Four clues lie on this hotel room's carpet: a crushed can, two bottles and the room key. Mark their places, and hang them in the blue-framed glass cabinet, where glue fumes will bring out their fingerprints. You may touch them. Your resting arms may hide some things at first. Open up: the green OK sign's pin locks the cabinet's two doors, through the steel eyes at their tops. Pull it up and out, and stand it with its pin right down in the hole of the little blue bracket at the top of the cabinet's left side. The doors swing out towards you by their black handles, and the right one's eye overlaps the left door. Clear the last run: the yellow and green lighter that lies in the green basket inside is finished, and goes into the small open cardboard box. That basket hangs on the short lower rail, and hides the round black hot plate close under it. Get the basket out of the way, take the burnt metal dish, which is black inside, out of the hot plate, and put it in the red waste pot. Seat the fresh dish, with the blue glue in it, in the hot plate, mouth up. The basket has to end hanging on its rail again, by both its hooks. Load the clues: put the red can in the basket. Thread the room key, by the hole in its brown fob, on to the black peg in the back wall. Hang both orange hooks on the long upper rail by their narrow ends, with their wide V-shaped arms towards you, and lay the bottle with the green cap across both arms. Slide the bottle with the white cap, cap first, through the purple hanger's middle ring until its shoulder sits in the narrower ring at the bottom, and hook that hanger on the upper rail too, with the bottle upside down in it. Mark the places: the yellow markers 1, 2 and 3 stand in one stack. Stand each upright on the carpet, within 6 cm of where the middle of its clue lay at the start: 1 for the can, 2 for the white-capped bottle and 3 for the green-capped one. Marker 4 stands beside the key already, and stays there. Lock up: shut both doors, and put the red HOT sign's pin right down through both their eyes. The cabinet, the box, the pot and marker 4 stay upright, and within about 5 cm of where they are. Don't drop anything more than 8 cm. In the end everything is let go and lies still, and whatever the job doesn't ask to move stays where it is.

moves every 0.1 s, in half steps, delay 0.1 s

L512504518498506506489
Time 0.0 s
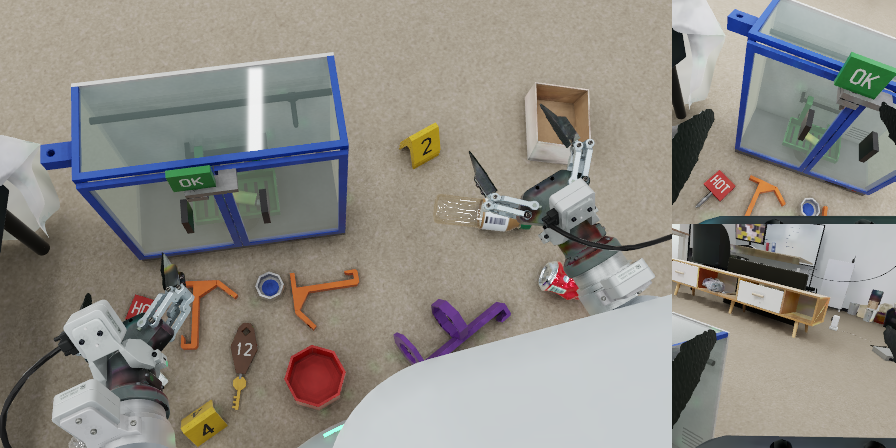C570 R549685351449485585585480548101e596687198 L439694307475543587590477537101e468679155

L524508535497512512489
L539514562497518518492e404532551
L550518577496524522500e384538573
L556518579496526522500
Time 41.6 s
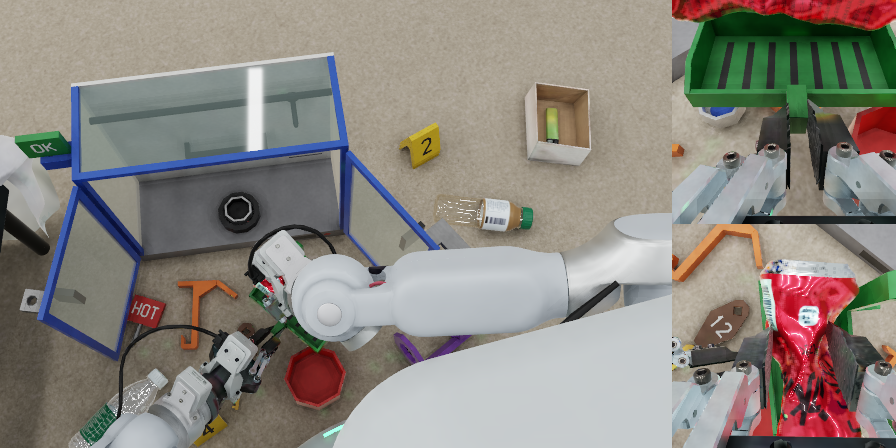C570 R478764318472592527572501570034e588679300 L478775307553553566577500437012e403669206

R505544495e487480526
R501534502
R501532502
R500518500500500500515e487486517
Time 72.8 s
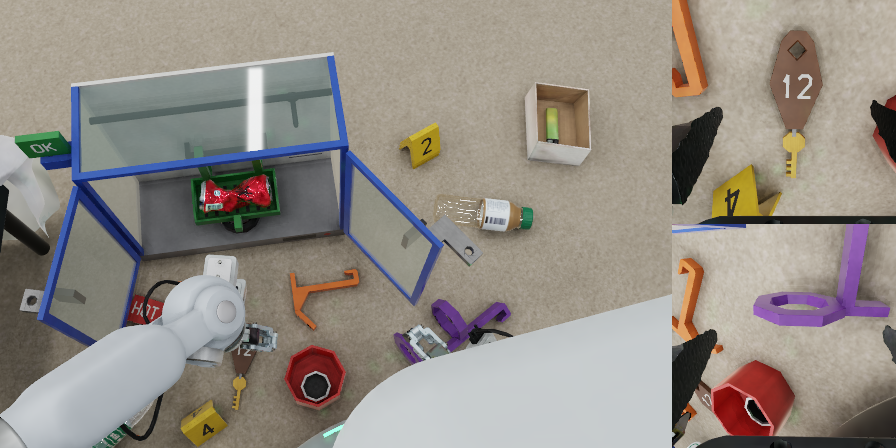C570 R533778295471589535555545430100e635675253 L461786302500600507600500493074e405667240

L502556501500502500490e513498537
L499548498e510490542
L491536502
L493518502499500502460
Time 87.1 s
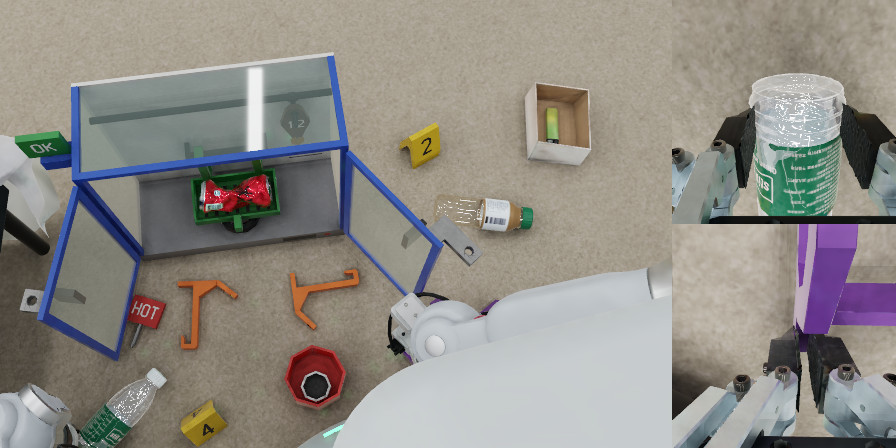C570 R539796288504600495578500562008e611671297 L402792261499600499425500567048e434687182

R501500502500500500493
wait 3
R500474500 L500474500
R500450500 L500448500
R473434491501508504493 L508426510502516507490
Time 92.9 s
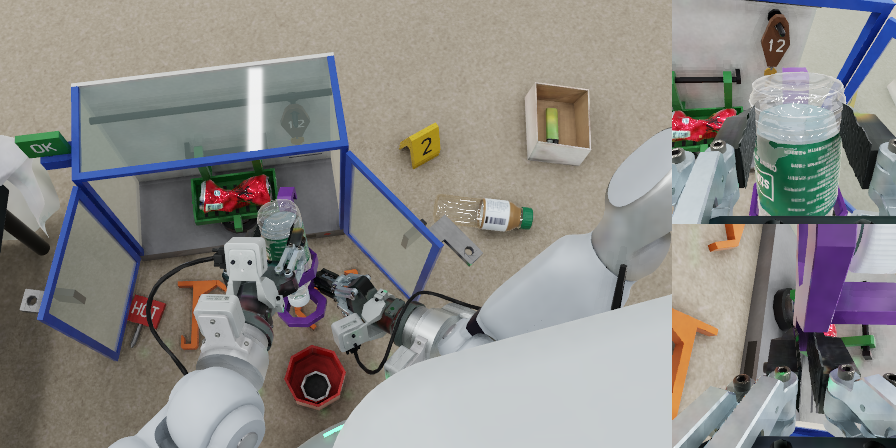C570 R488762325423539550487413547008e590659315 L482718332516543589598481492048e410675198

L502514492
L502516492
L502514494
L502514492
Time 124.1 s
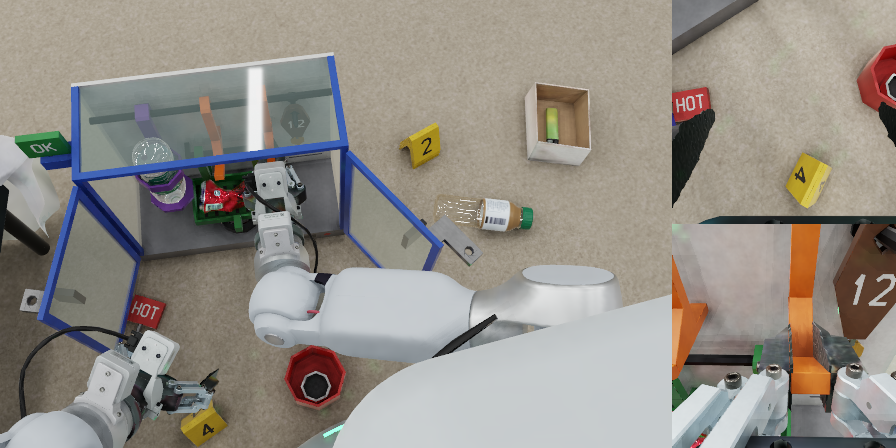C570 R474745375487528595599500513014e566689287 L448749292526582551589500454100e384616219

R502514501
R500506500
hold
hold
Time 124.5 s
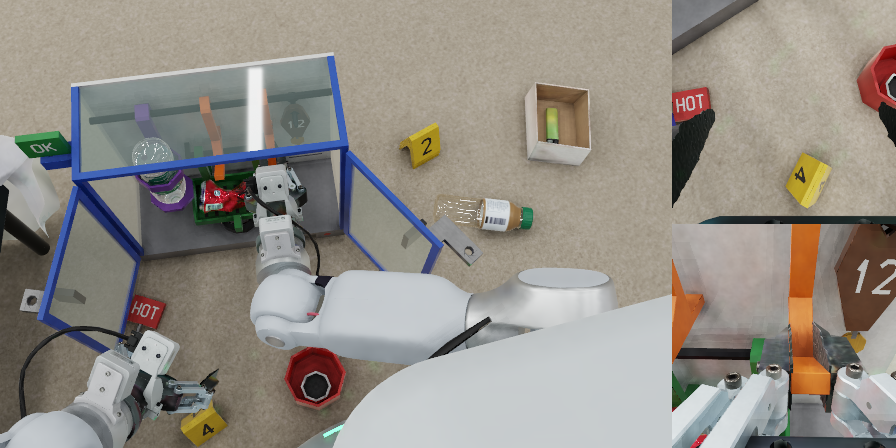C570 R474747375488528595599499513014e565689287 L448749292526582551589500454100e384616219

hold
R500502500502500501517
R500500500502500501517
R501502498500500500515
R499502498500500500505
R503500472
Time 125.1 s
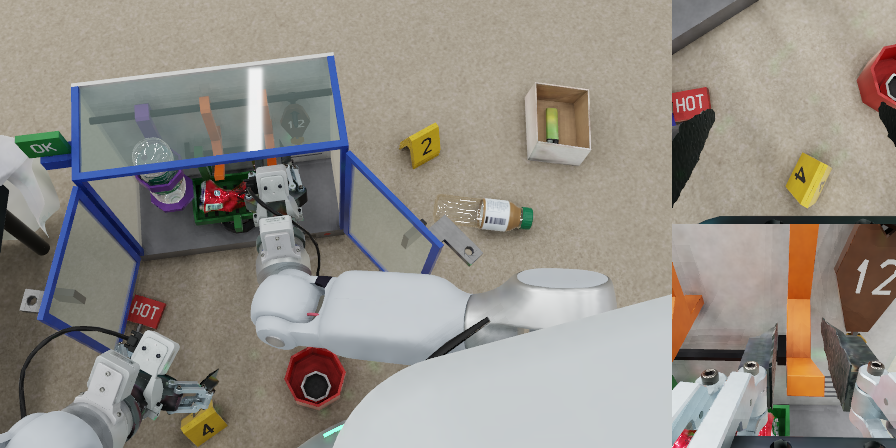C570 R474747375488528595599499513029e565690286 L448749292526582551589500454100e384616219

R507498448
R511500410
R517500389498498499500
R542512381489486495500
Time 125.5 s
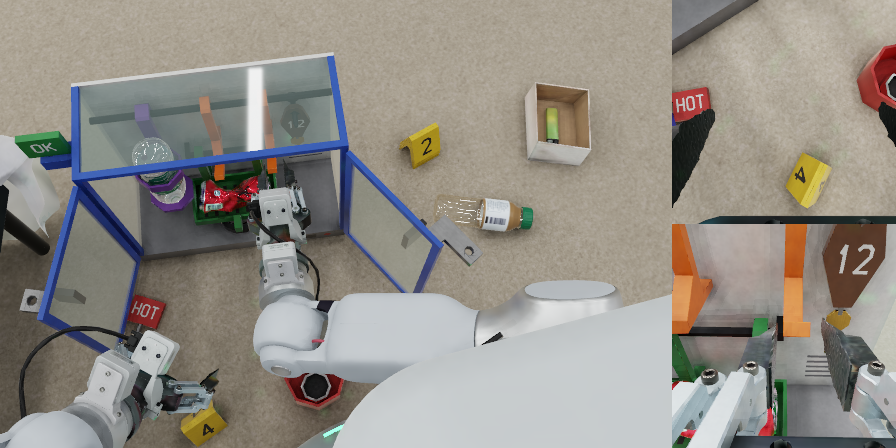C570 R477746360488527595599499513029e573692282 L448749292526582551589500454100e384616219

R566518389482476489500e636512455
R592520400477472486500e663496456
R595522397471470486500
R597516406473468485500
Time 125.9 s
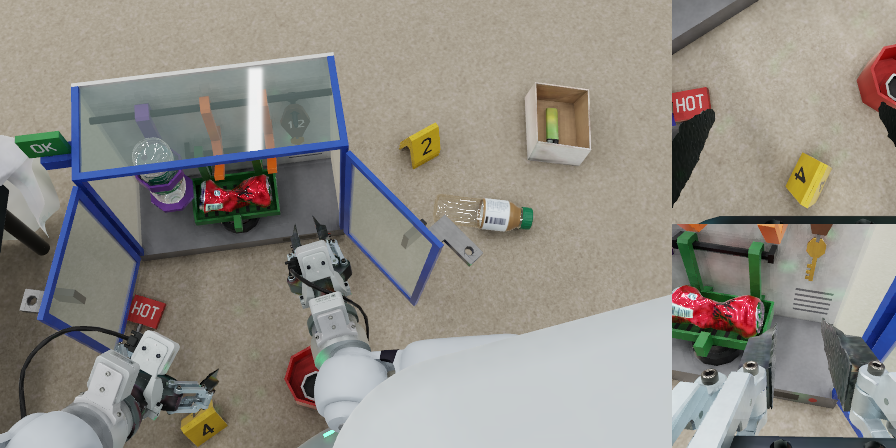C570 R493752339474544586594492533029e598690276 L448749292526582551589500454100e384616219

R593514405474466483500
R594518401474466483500e631430481
R596518403474468483500e623424474
R598520418475470483500
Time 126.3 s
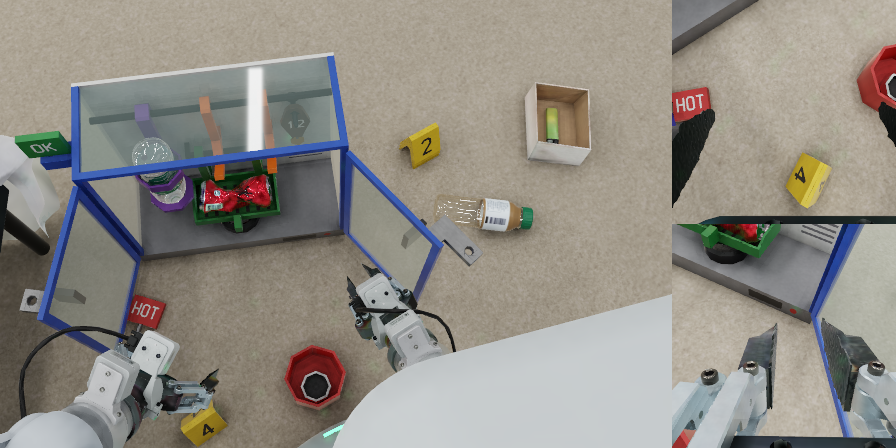C570 R512757319463564567582488556029e624676275 L448749292526582551589500454100e384616219

R593516436477468484500
R592520464479468484540
R589520490481470485540
R588520527486470484540
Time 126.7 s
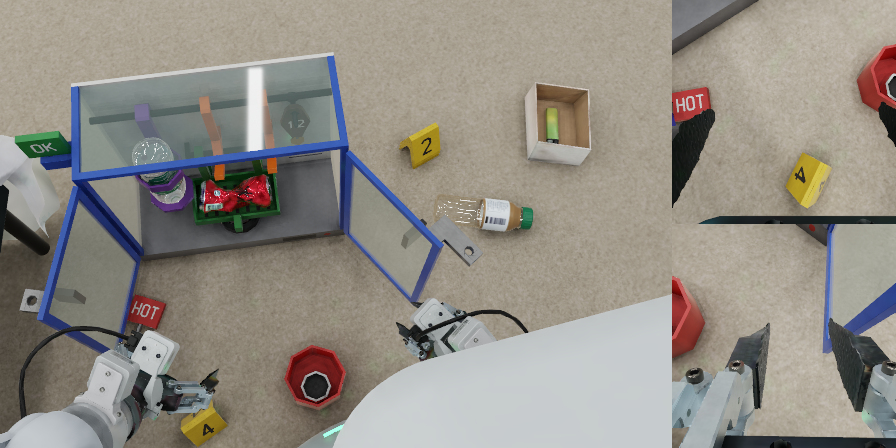C570 R530762309457578546565491575058e640659276 L448749292526582551589500454100e384616219

R582522549488470484540
R581524585491470485531
R581526608493470486519e509464515
R582526629496472484506e497482520
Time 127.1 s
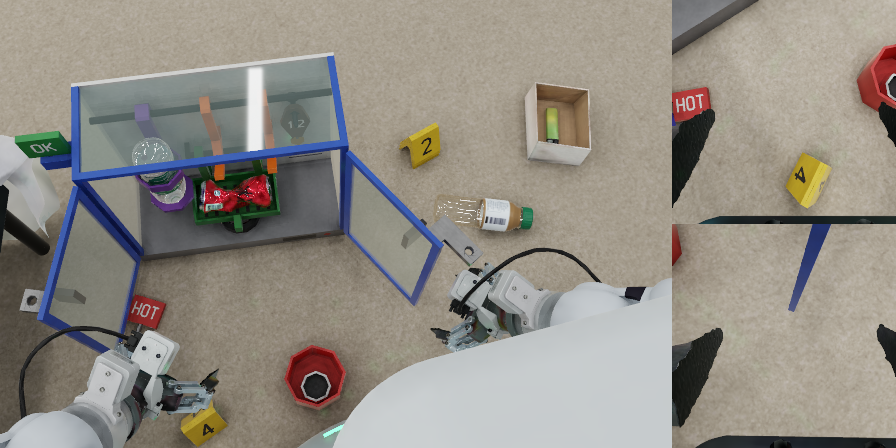C570 R544767319456586527544495590100e645647280 L448749292526582551589500454100e384616219

R579526639495474486500
R576524642495474488500
R579526641495474486500
R573526625495476486500
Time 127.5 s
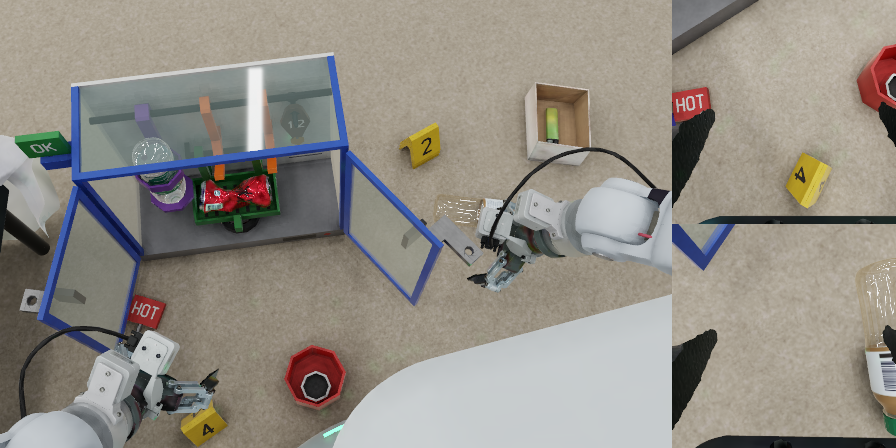C570 R559773343459590512523498597100e640646287 L448749292526582551589500454100e384616219

R564522612497478489500
R548516583498484493500
R539512562498492493500e469518525
R521506530e483514510
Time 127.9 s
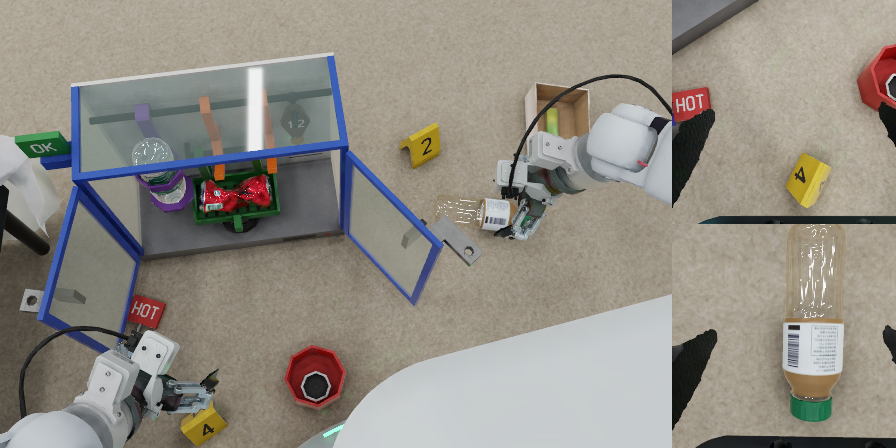C570 R568777358463593503510500599100e633649295 L448749292526582551589500454100e384616219

R504500518
hold
hold
hold
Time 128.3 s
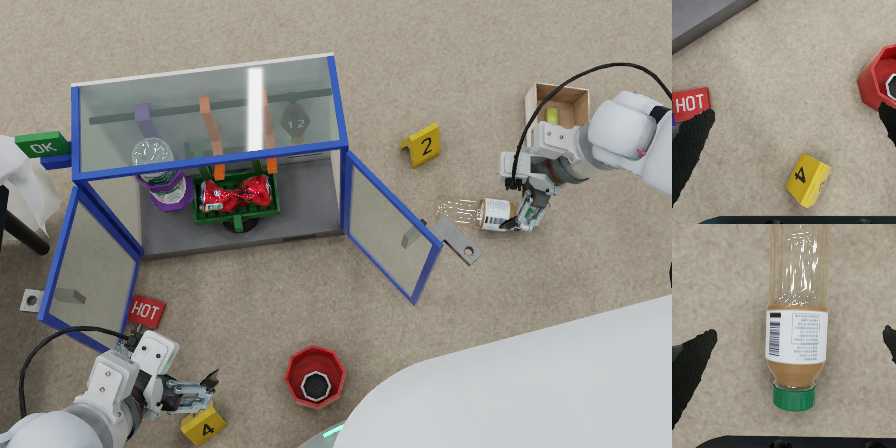C570 R569777360464593504510500599100e631651296 L448749292526582551589500454100e384616219

hold
R491522504502502501477
R484546504502504501477
R479564503500506500483
R482568506500508500495
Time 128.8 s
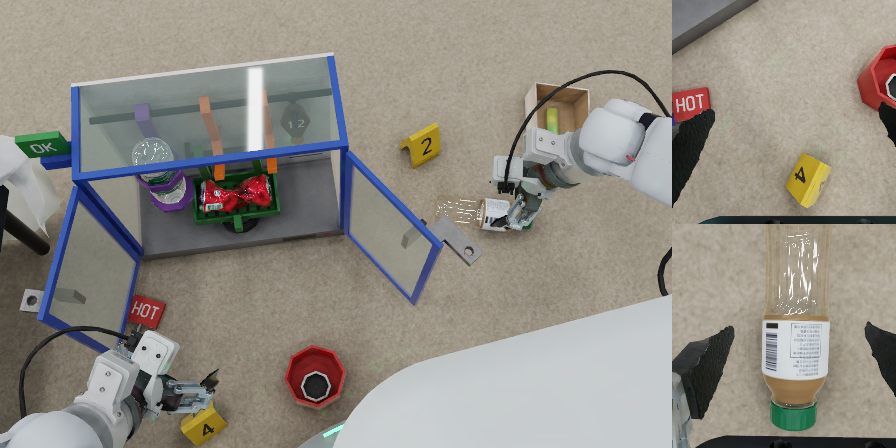C570 R566784361463593505512499599078e627655297 L448749292526582551589500454100e384616219

R484556504
R491544504
R497522505500502500460
R501508502500500500460
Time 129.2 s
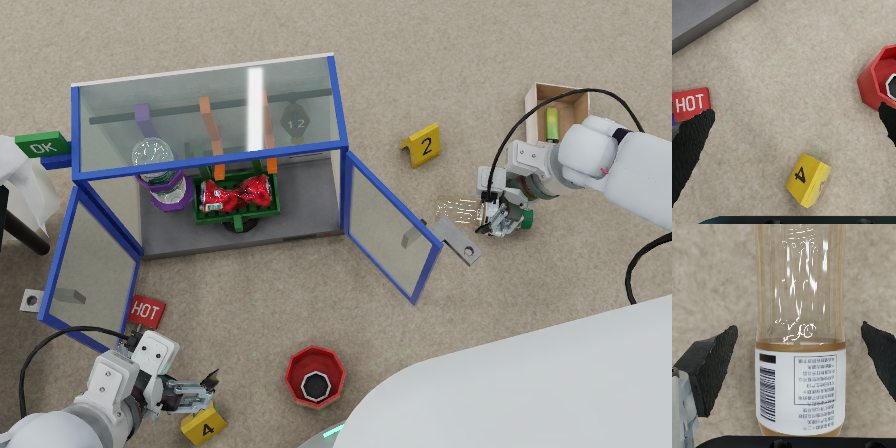C570 R562793361463593506515500599069e621661298 L448749292526582551589500454100e384616219

R503500503500500500460
R502500501500500500460
R502500501501500498460
R502500501501500498460
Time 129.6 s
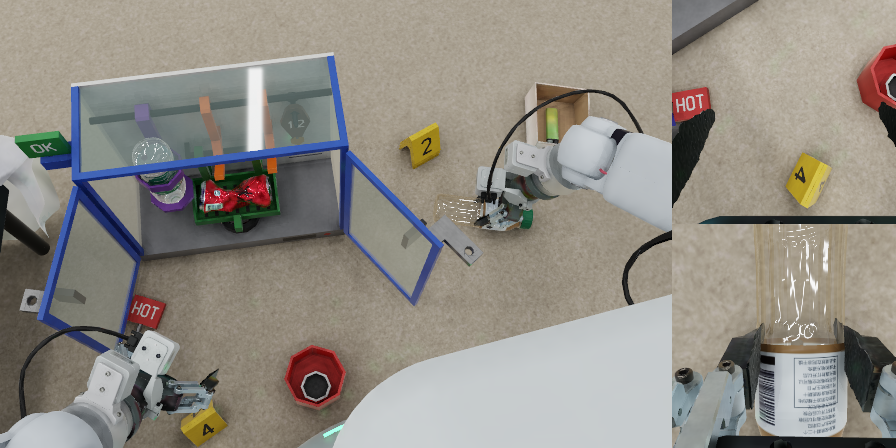C570 R563793361463593506515500599045e621661298 L448749292526582551589500454100e384616219

R502500501500500500460
hold
hold
hold
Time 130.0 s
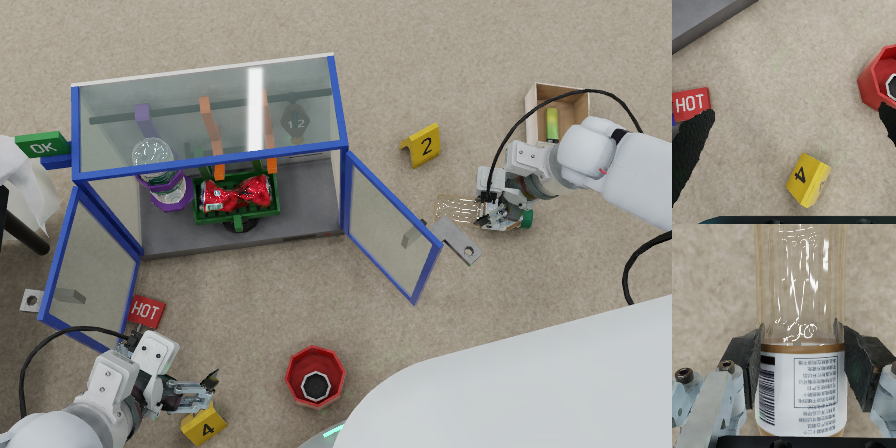C570 R563793362463593506515500599045e621660298 L448749292526582551589500454100e384616219

hold
R502476501
R502452501
R495432480
R485426455504498501490
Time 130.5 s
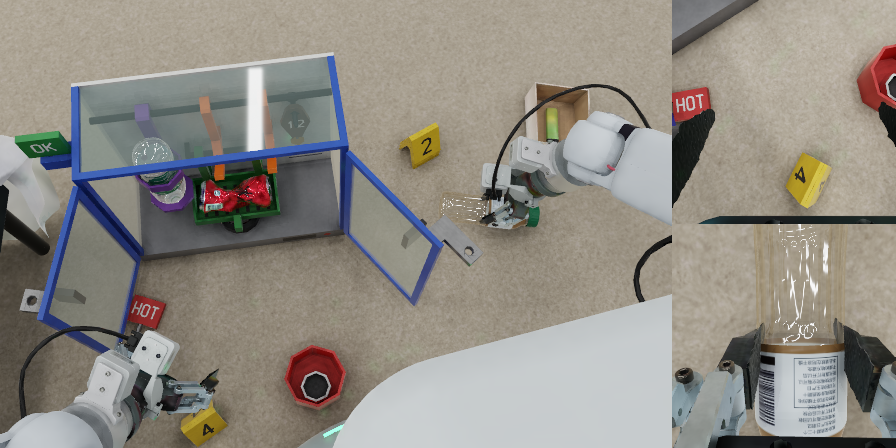C570 R565786360464593506516500599045e627656296 L448749292526582551589500454100e384616219

R482438412
R476450380504496501490
R479460360
R478458358501496502490e559466435
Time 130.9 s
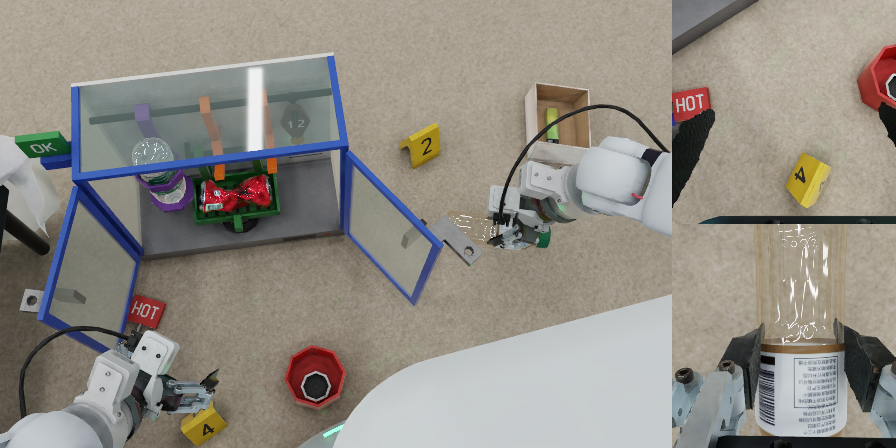C570 R564776341466594509515496599045e640647287 L448749292526582551589500454100e384616219

R478460362502498501490e549468439
R475458367504500501490
R458458385503504503490
R451462396501508504490
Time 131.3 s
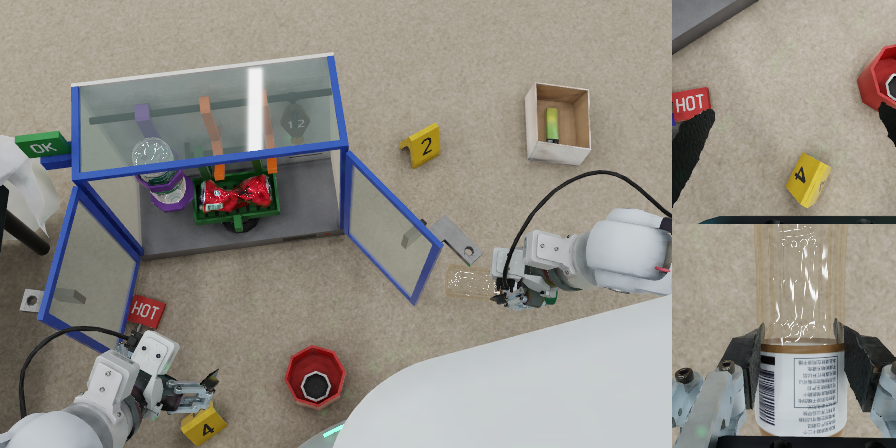C570 R561769317467594512517493598045e648642278 L448749292526582551589500454100e384616219

R426464419500512506490
R415466436500518506490
R386466462501526511490
R374468477501530513490
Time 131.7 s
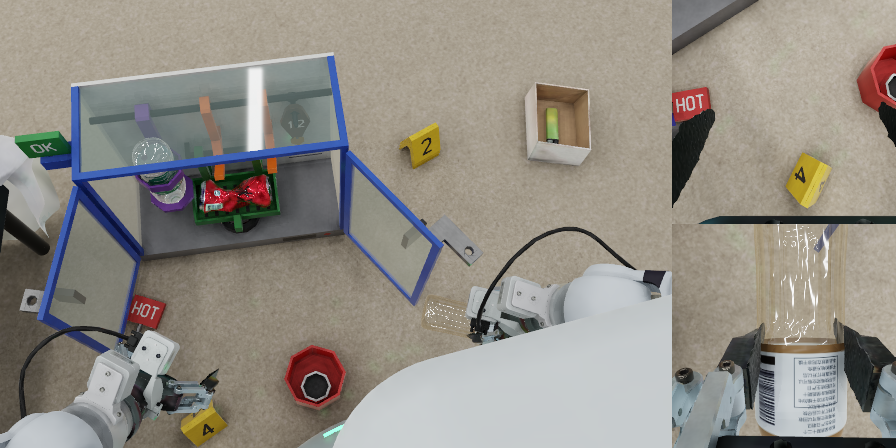C570 R546763304467593518531493595045e646647276 L448749292526582551589500454100e384616219

R365468495503530511490
R364468507506528510490
R366464523516518508490
R373464533524508504490
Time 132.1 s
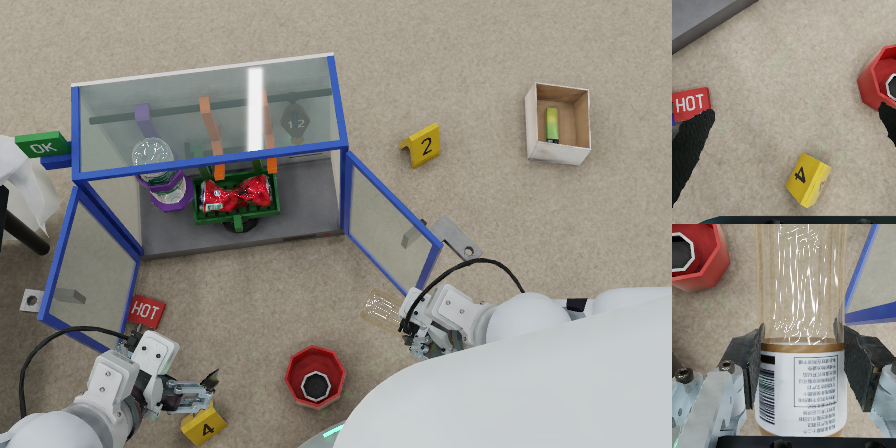C570 R521757306466589530550490586045e633663282 L448749292526582551589500454100e384616219

R382464546532496498490e386542586
R387460561541488494490e376518602
R395456578551478489490
R402456582556470484490
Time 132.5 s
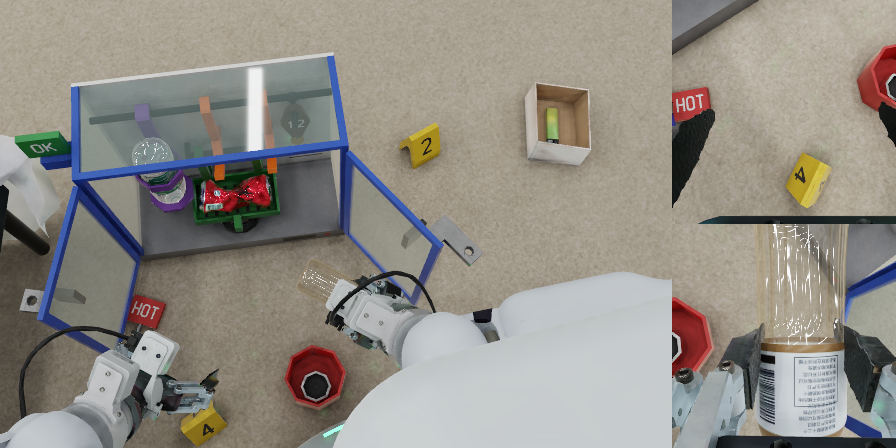C570 R499750317467580551543465583045e610668299 L448749292526582551589500454100e384616219

R406454589559466480490e356438613
R407454593561466479490e351422603
R406452597563464479490
R409454596561466479490
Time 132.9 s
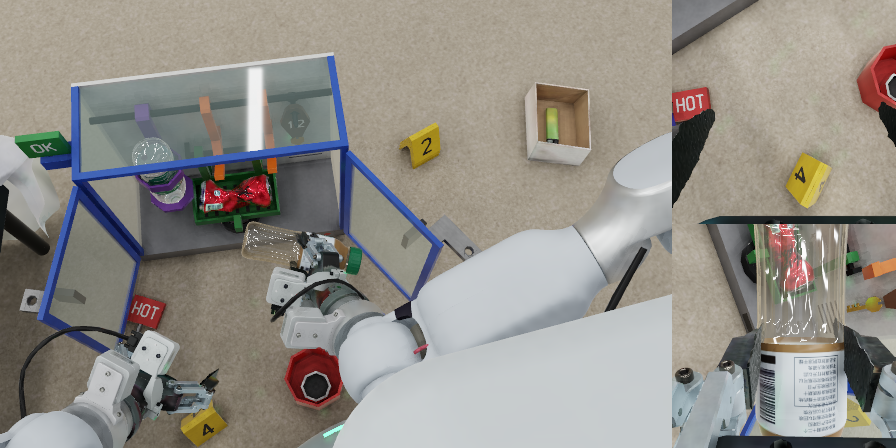C570 R480740334461558572517428567045e583658316 L448749292526582551589500454100e384616219

R422460585555472481490e378428538
R428460576550474484490e394438524
R448472557536480489490
R464480542525486492490
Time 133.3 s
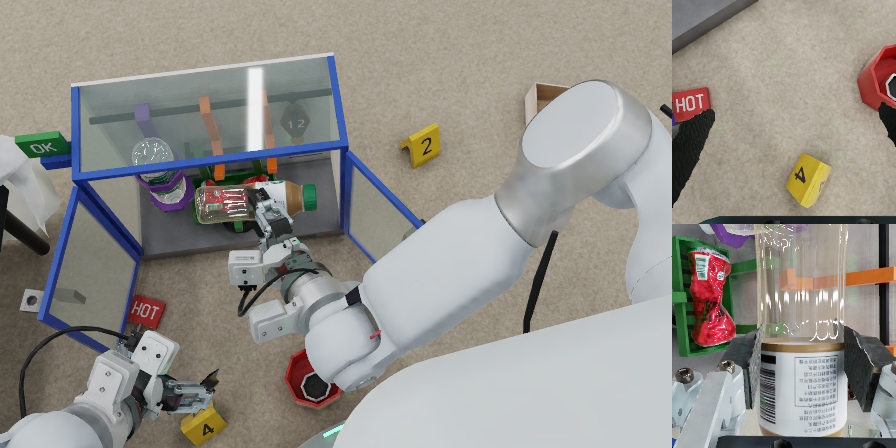C570 R466733349453537580498409541045e564648322 L448749292526582551589500454100e384616219

R482490520512494495490
R492494506
R496498499
R496498499
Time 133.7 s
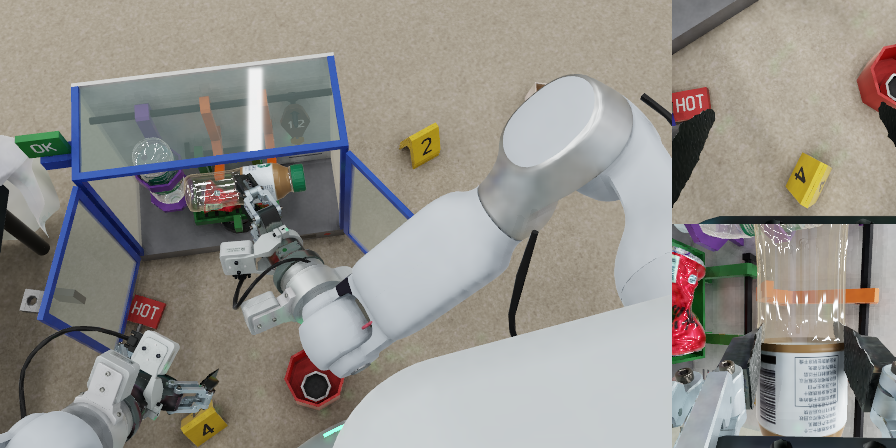C570 R464733351452535580494407537045e560646322 L448749292526582551589500454100e384616219

R496496499
R496496499
R498496501
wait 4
R496502522
R494502546
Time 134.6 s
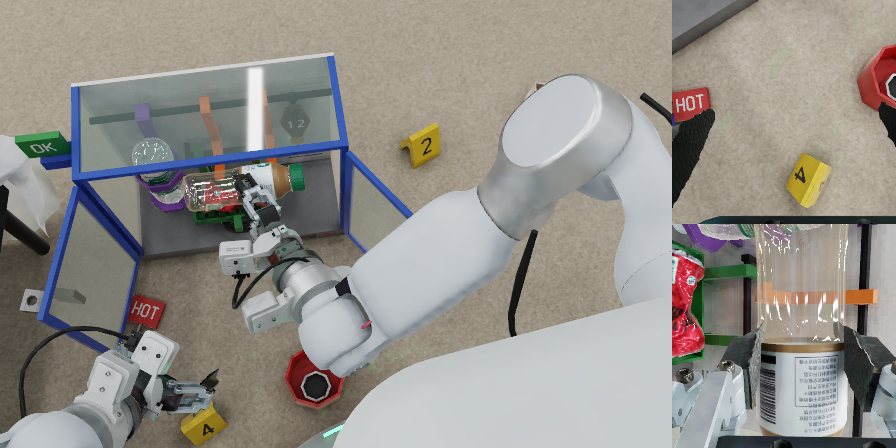C570 R463733352451535580495407537045e559645323 L448749292526582551589500454100e384616219

R495506567
R496510571
R497520559
R499528549
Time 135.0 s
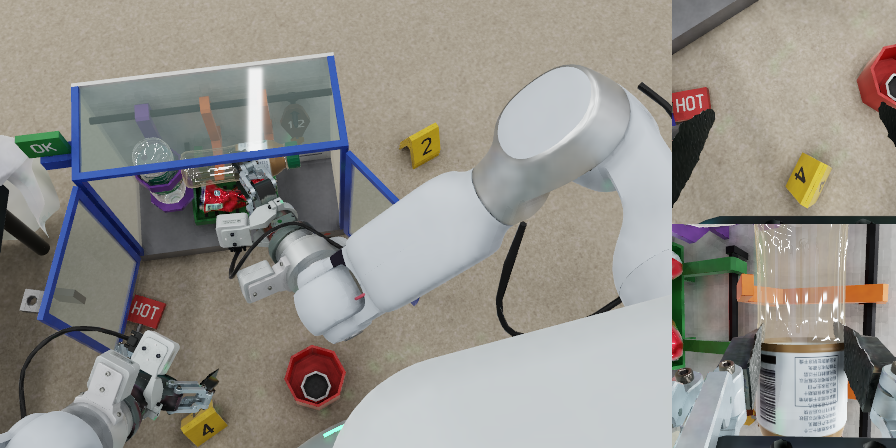C570 R462734364451534580495407537045e558643323 L448749292526582551589500454100e384616219

R501532529
R504532518
R502520507500500500514
R503510503500500500514
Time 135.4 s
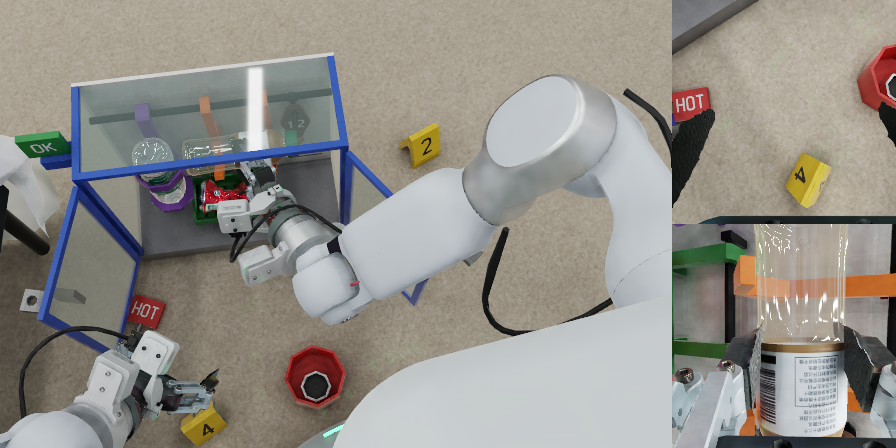C570 R461739368451534580495407536045e556645322 L448749292526582551589500454100e384616219

R502506499498500499512
R502504499499500498505
R504504499
hold
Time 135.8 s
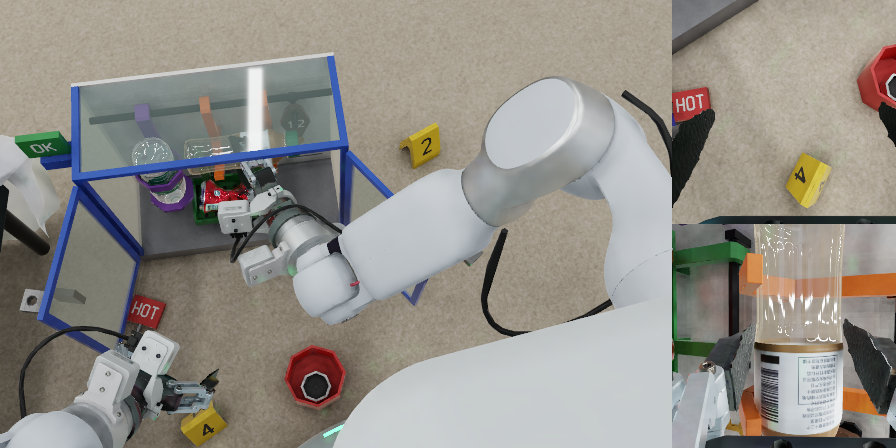C570 R461739368451535580495407537057e556645322 L448749292526582551589500454100e384616219

hold
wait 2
R513492481500500500514
R525484461500500500514
R541482430494500507510
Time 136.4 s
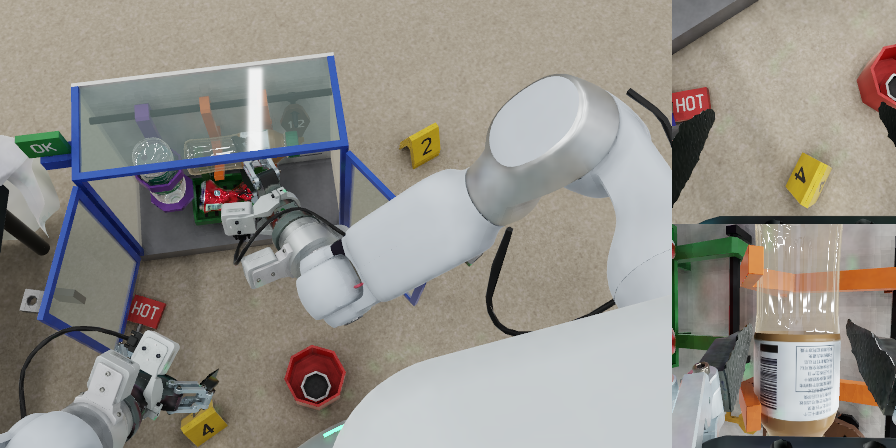C570 R465738365452535581494407536069e560645323 L448749292526582551589500454100e384616219

R552482412488502513500
R568510398471506530500
R575534389457508545500
R586548392454510548500
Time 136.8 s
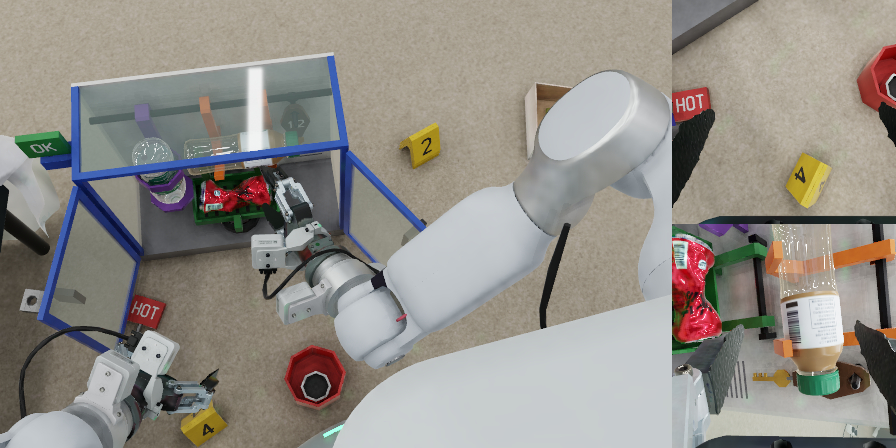C570 R477738347447538576514416552071e575649321 L448749292526582551589500454100e384616219

R584548394454510548500e630560456
R586552392452510547500e633560444
R592554396450512549500
R590546404455512544500
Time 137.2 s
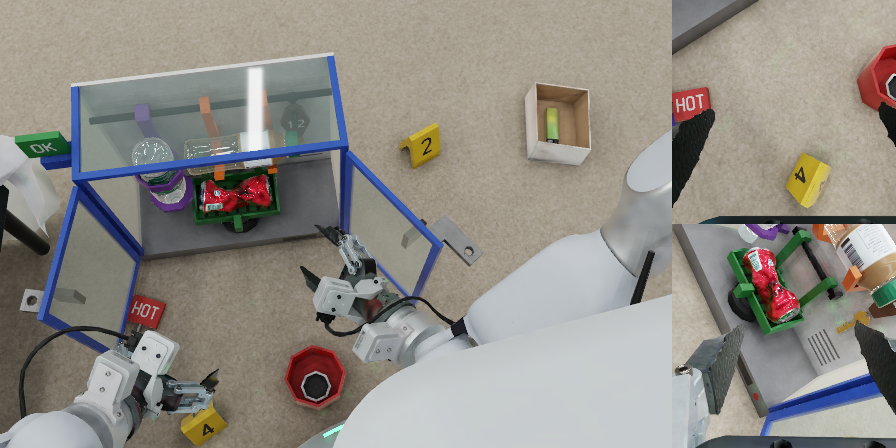C570 R493747327437540567544448573071e598657313 L448749292526582551589500454100e384616219

R594548409459510539500
R601544421462512527500e597514437
R612544435467514516500e595504436
R619534455473518507500
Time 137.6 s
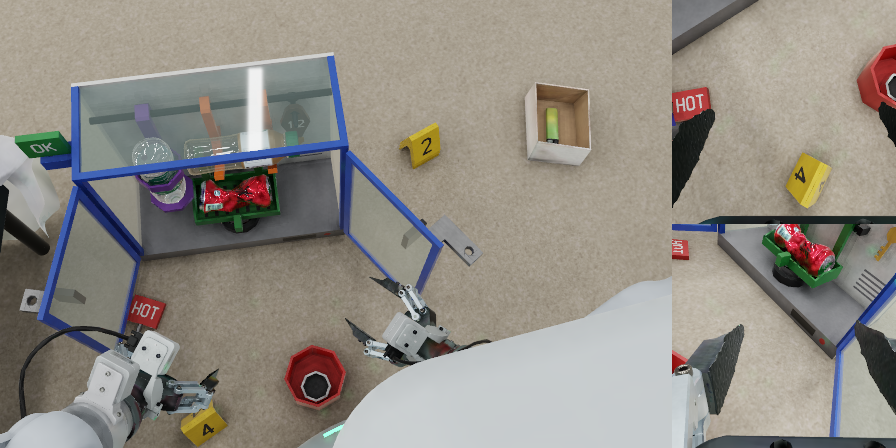C570 R513755311434543561559479578071e616659303 L448749292526582551589500454100e384616219

R621532464476516498500
R621528480480516489500
R619522494481516485500e572452461
R596516521483514485524e563450467
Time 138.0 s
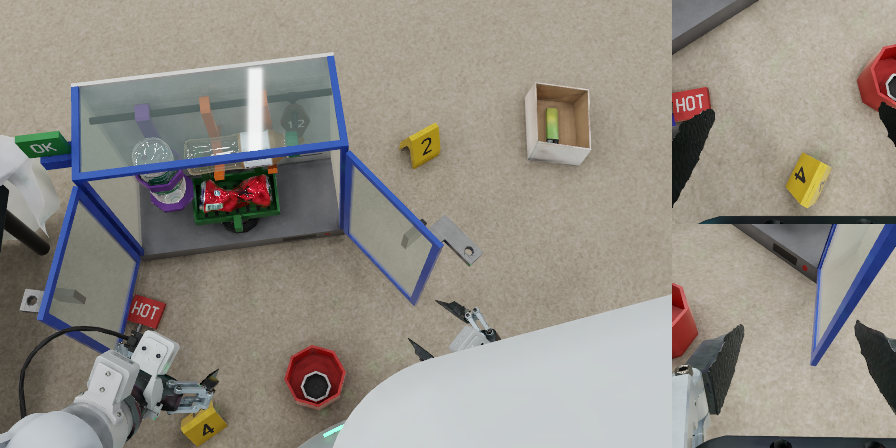C570 R537761307443556561566487574071e629653296 L448749292526582551589500454100e384616219

R579514544485516486524
R545506574488514491518
R527502594487514493505
R501498620489514495500
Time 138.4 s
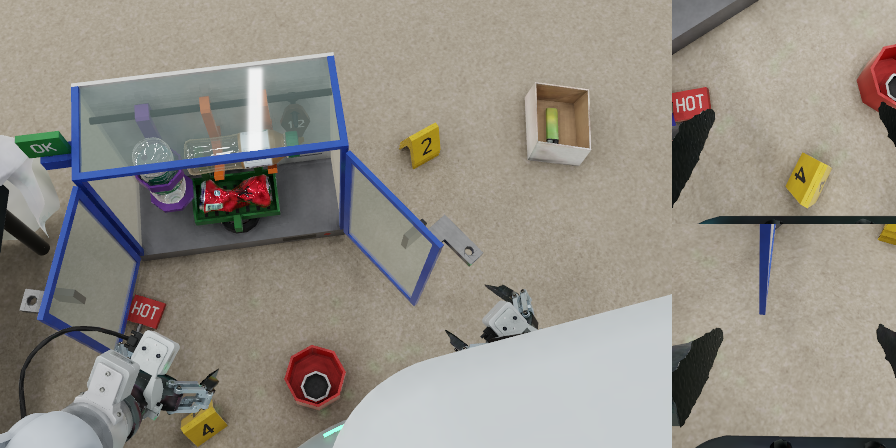C570 R550765318455568558573490568094e636645294 L448749292526582551589500454100e384616219

R489496638488514497500
R478494647490514497500e490492516
R477494651490514497500e483502516
R478498647488514497500
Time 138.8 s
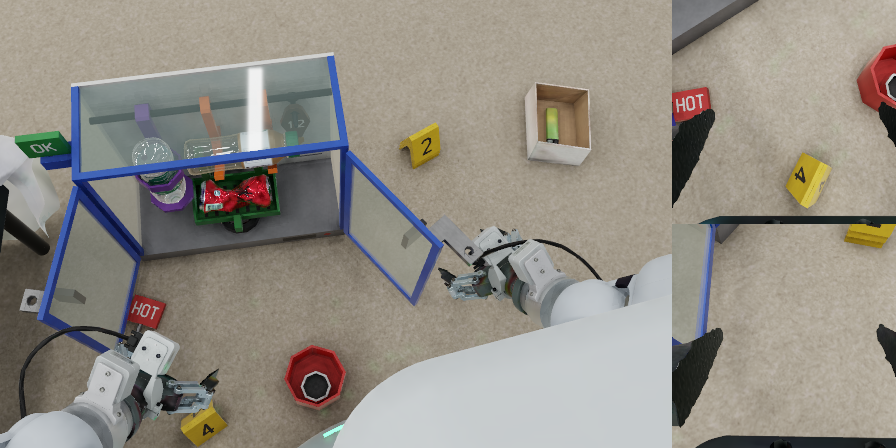C570 R548766343463576554579495561094e634641299 L448749292526582551589500454100e384616219

R479496650490514497500
R479494652490514497500
R482498648489514495500
R484496639491514496500e448522532
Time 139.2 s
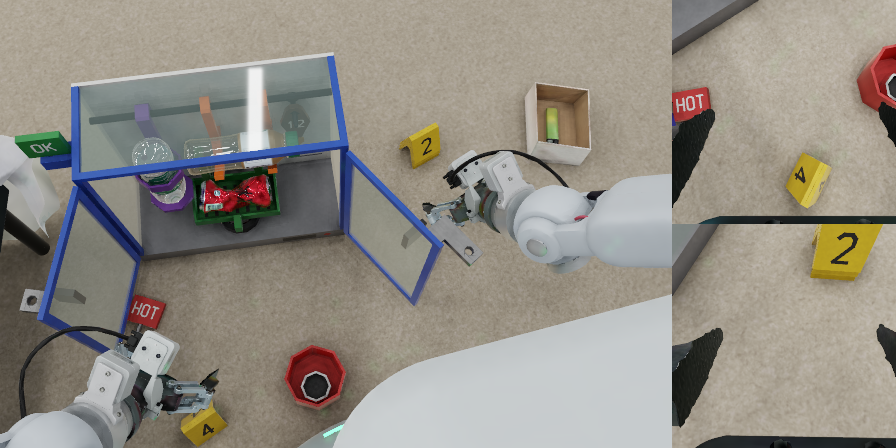C570 R544768370471582549584499554094e625643306 L448749292526582551589500454100e384616219

R486494624492512498500e450526524
R494500587494510498500
R498502562496508499500
R498500531
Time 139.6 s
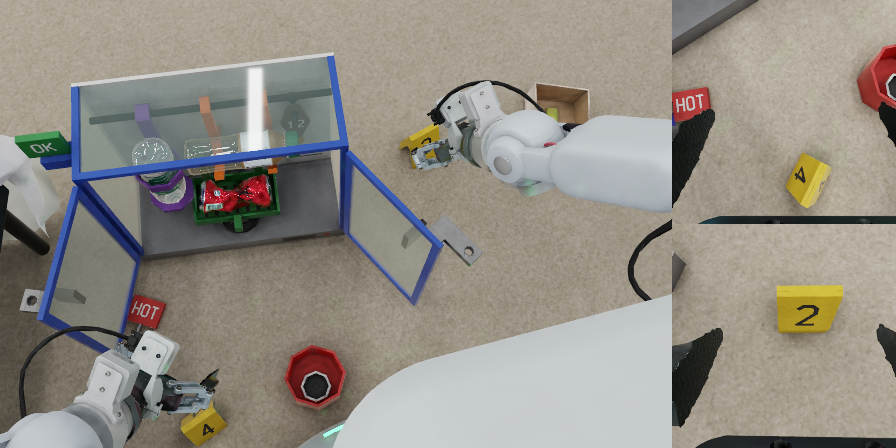C570 R541767387475585546588500548094e618645310 L448749292526582551589500454100e384616219

R500498516
R499500504
hold
hold
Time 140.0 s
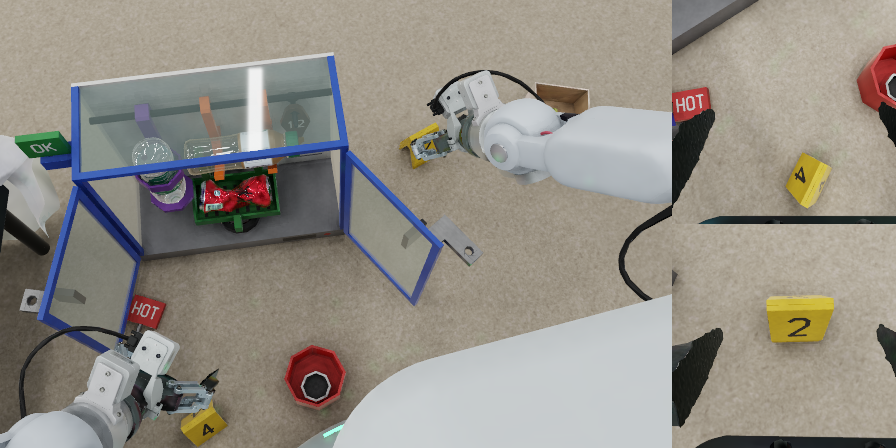C570 R542767389475585546588500547094e615646311 L448749292526582551589500454100e384616219

hold
R495518511500496500481
R494538521500494500481
R500548525501496498485
R504548524501498498500
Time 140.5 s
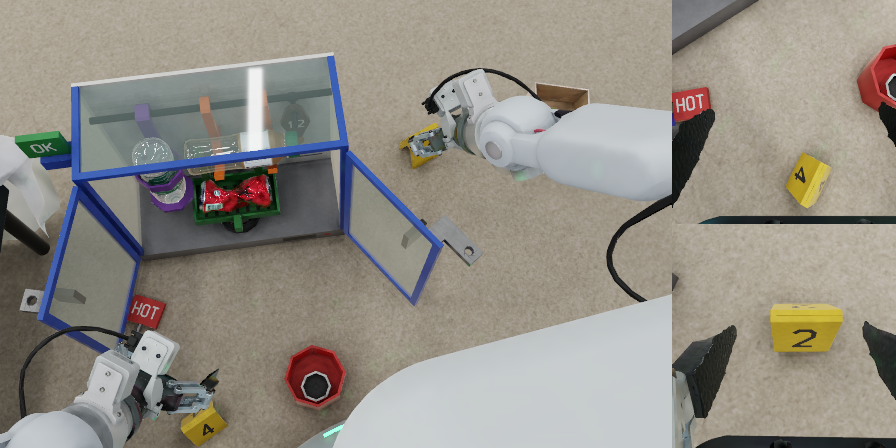C570 R540772393473585545586500550076e611649313 L448749292526582551589500454100e384616219

R499540520
R499536518
R501522511501500498460
R505510503501500498460
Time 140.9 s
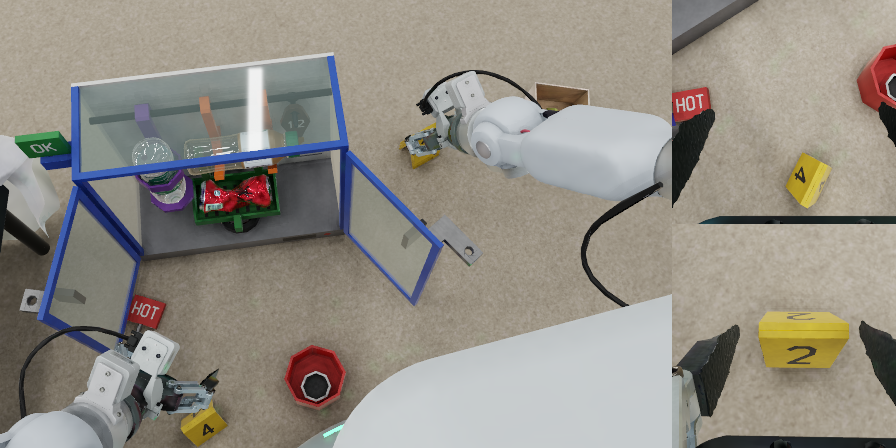C570 R538778396473585545586500551067e606653314 L448749292526582551589500454100e384616219

R504502499501500498460
R503502497500500500460
R503502497500500500460
R502502499500500500460
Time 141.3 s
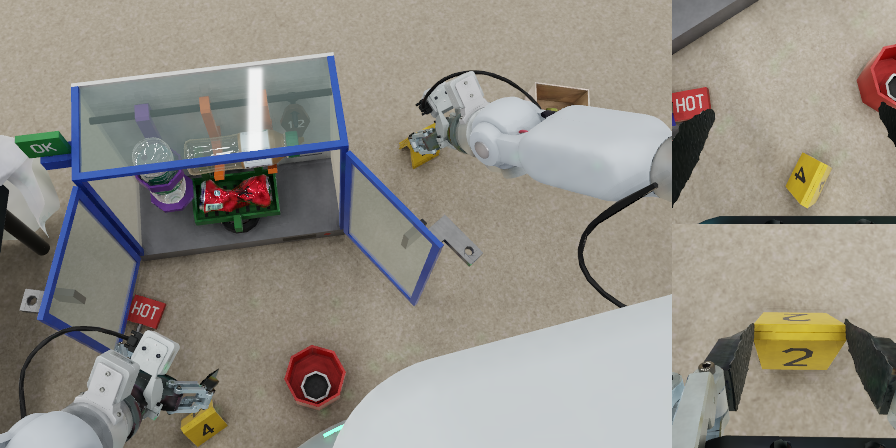C570 R539778396473585546586500551058e606652314 L448749292526582551589500454100e384616219

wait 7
R502476499
R502452499
R499418498502498501490
R492400490
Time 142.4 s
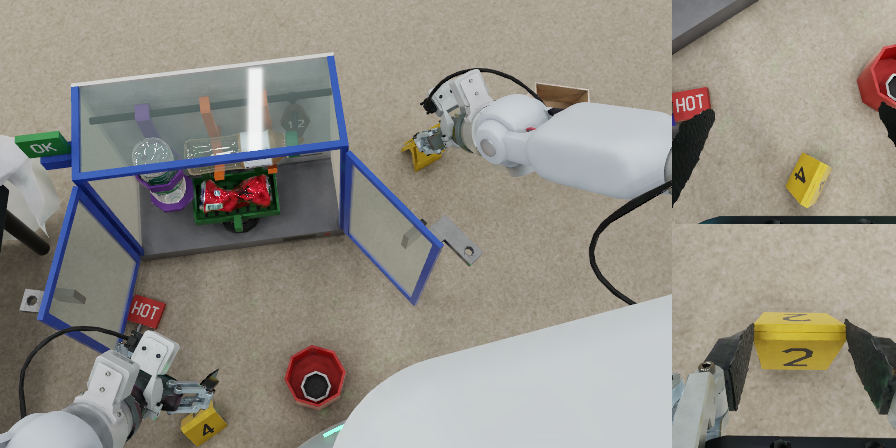C570 R541772394474586545586499551058e611649312 L448749292526582551589500454100e384616219

R500432438502492501490
R506474392502486501490
R513504357498482499490e579500442 L524506504501514498495
R515508355498482499490e575504437 L545514508503526497495
